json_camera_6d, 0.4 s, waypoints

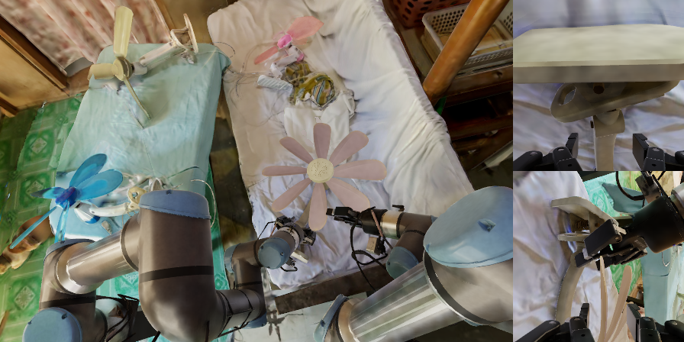R 245 138 971, -66 -4 75, -67 -41 -62, 44. L 156 187 1076, 37 -10 92, -85 -44 29, 61. Camera 1027, -6 -38 -92
{"right": {"position": [0.245, 0.138, 0.971], "rotation": [-0.334, 0.909, -0.249, -0.670, -0.415, -0.615], "gripper": 0.044}, "left": {"position": [0.156, 0.187, 1.076], "rotation": [-0.374, 0.894, 0.245, -0.851, -0.436, 0.294], "gripper": 0.061}}

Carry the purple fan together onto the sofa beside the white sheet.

{"right": {"position": [0.262, 0.117, 0.888], "rotation": [-0.334, 0.909, -0.250, -0.669, -0.415, -0.616], "gripper": 0.044}, "left": {"position": [0.124, 0.185, 0.984], "rotation": [-0.373, 0.895, 0.245, -0.851, -0.436, 0.293], "gripper": 0.061}}
